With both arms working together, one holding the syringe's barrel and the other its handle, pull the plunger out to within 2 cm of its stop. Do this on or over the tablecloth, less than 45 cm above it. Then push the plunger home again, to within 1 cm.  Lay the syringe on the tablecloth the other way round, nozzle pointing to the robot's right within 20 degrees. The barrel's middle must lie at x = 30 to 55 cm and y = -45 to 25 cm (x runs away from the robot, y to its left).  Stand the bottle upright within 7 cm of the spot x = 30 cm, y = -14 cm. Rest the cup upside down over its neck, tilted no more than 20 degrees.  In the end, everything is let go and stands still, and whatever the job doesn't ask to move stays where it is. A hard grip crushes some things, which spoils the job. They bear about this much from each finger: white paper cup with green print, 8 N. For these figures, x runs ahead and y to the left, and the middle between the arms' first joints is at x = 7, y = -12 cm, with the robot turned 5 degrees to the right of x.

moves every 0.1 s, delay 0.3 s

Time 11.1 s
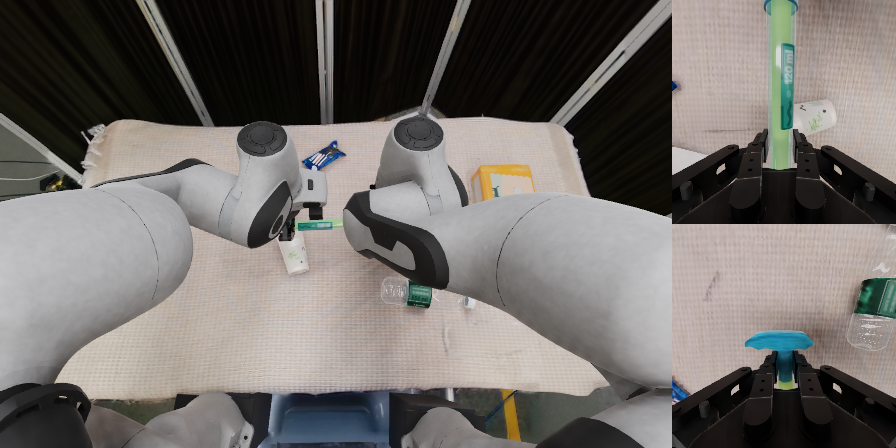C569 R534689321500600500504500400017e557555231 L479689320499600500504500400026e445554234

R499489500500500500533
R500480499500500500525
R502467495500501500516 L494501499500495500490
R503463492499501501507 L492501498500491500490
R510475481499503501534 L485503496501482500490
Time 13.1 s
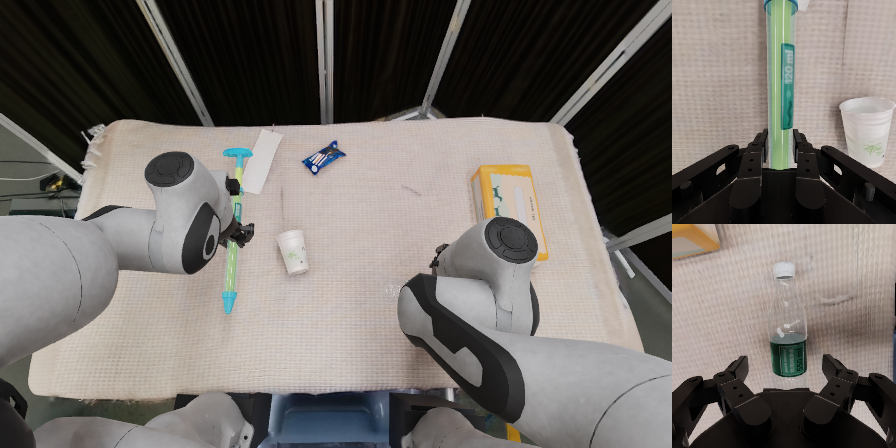C569 R557694284495600501481500402085e561551200 L444696312500600500600500509026e438552230

L473505494501466501490
L472506493501465501490
L472507493500465500490
L473507494500466500490
L474509495500467500490
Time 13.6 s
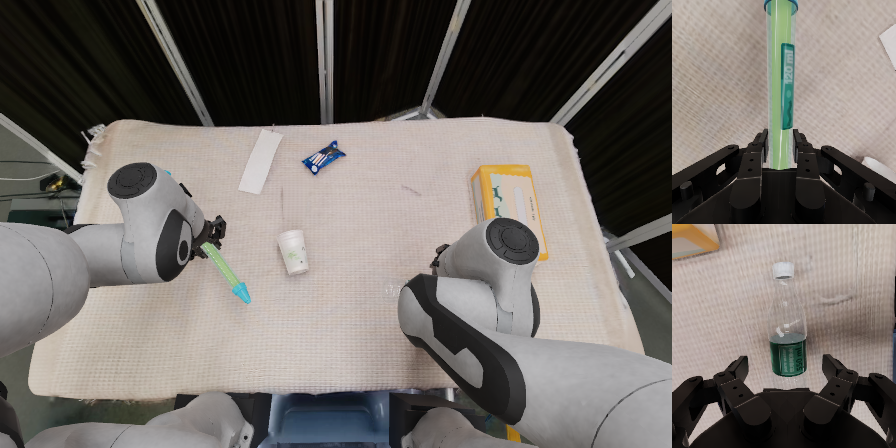C569 R557694284495600501481500402085e561551200 L430698308500600500573500569026e435552230

L476510495500468501490
L482518496500476501490
L487523497500484501490
L494526499501492500490
L498524501
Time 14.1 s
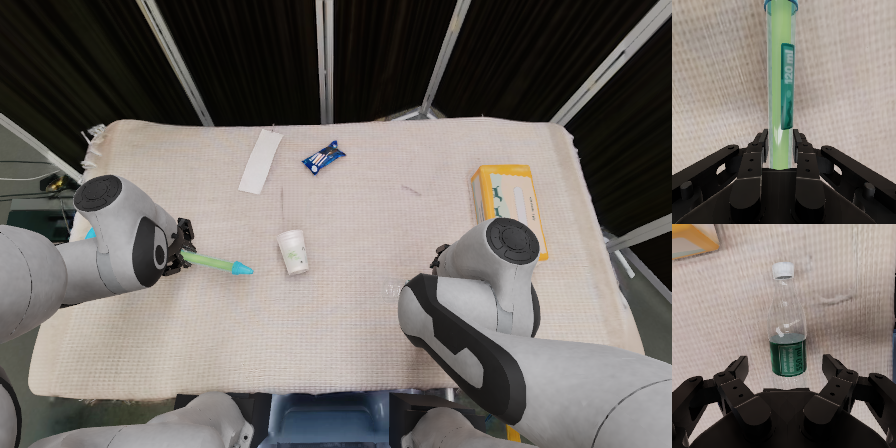C569 R557694284495600501481500402085e561551200 L416703305500600499521501598026e433553234

L500515502
L500509501
L499502502
L499501500
hold
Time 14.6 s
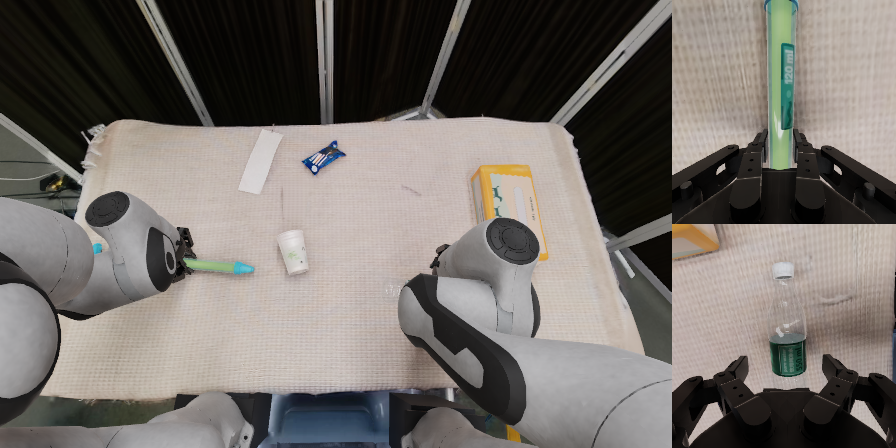C569 R557694284495600501481500402085e561551200 L414713304500600500510500600026e432557245

hold
R500506499500498500500 L500499500500500500525
R499513498500497500500 L500498500500500500525
R499527498500497500500 L500486500500500500525
R498536499500497500500 L500474500500500500516
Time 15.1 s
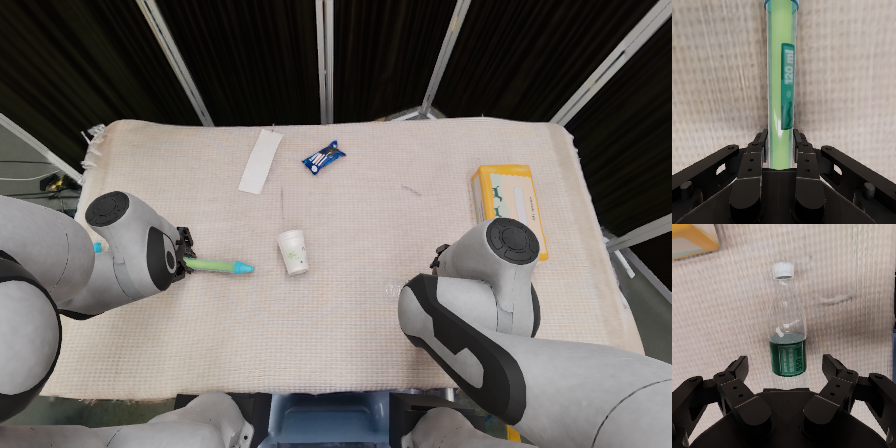C569 R557694284495600501482500402085e561551201 L414713304500600500510500600026e432557245

R498536500 L500461499500499500507
R498530502 L500458497
R498517503 L500468497
R499510502 L500479497
R500503502501499500460 L500494498
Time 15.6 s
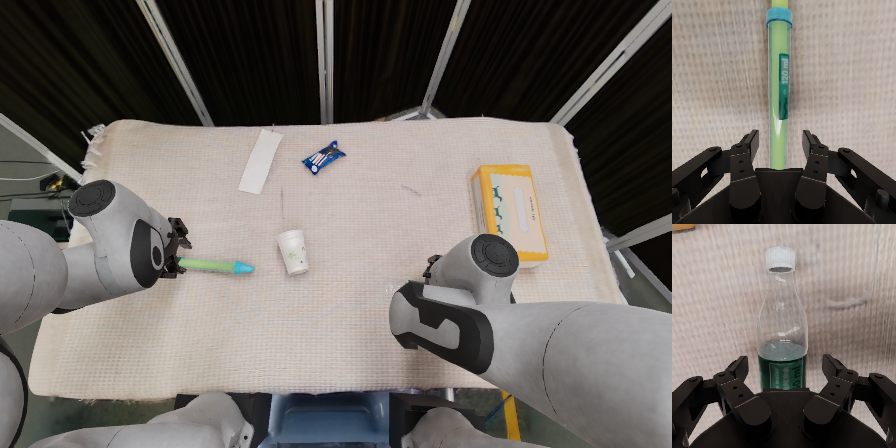C569 R557707282495600500486499401085e560552218 L414702305500600500509499600050e432554234

R500502502501499500460
R500502501500500500460
R500502500500500500460
R499501501500500500460
R499501501500500500460
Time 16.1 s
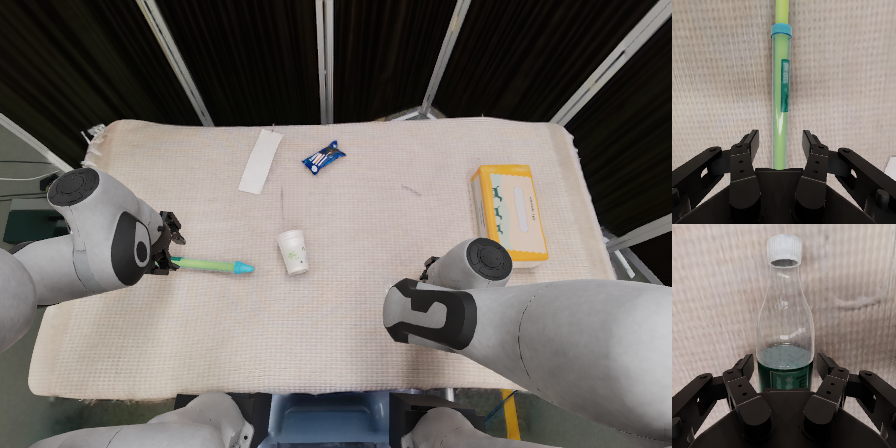C569 R557711283495600501487500401068e560553225 L414695304501600500509500600050e432552224

R500501501500500500460
R500501500500500500460
hold
hold
R500494500 L506500500500504500535
